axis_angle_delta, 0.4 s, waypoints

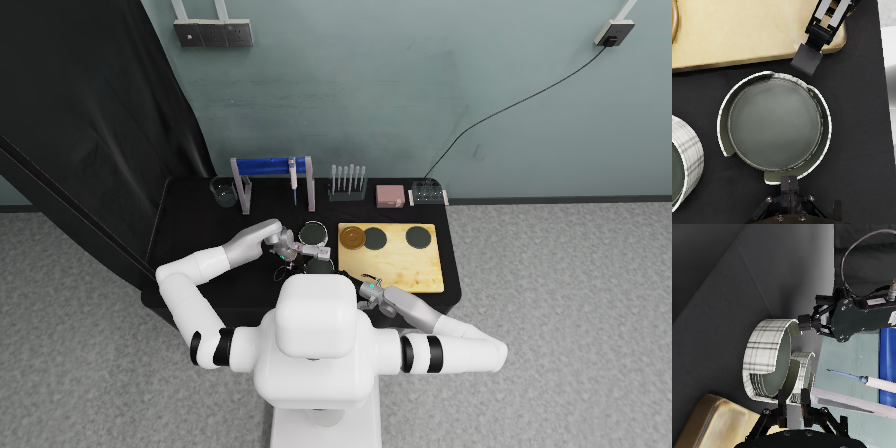R 340 -40 66, 51 77 -38, 22 31 92, 15. L 367 82 44, -1 -29 -96, -100 5 -1, 0. Camera -153 -29 1329, 49 -1 -87, 2 -100 2

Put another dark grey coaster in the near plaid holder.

right position: 0.9 -5.8 1.7; rotation: 0.50 0.54 -0.68 22.5; gripper: 2.5
left position: -0.1 0.1 -0.5; rotation: 0.93 0.37 -0.08 0.3
